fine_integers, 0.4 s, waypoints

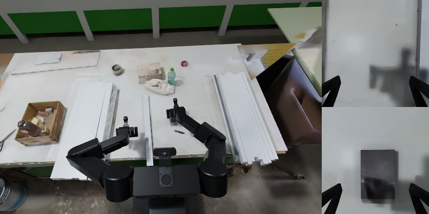R 556 -99 75, 41 13 -90, 13 -99 -8, 96. L 394 241 113, 37 2 -93, 5 -100 0, 97. Camera -156 16 1273, 55 -1 -84, -4 -100 -2
55642,-9909,7525,-29581,-1665,-6461,9560,39387,24141,11258,-30725,-764,-5860,9703

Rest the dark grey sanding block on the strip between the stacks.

56095,-9821,7128,-30075,-1892,-6692,10000,39071,25700,11914,-30695,-815,-6049,9743
